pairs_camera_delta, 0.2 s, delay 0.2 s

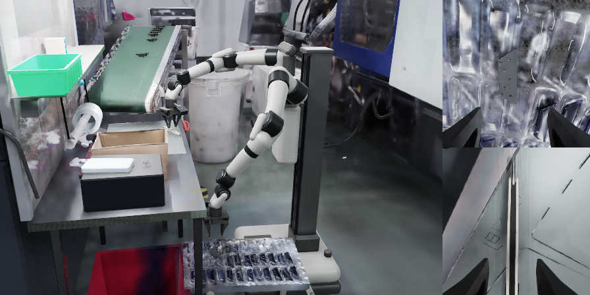R -238 -107 2007, 1 94 34, -76 23 -62, 37. L -24 359 1735, -1 94 35, 97 -8 22, 50. Camera 628, 0 -94 -34

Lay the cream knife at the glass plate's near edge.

R: position x=-1 y=+13 z=+5 rotation rx=+0.5 ry=+0.5 rz=+0.3 grip=+1 | L: position x=+0 y=+0 z=+0 grip=+1
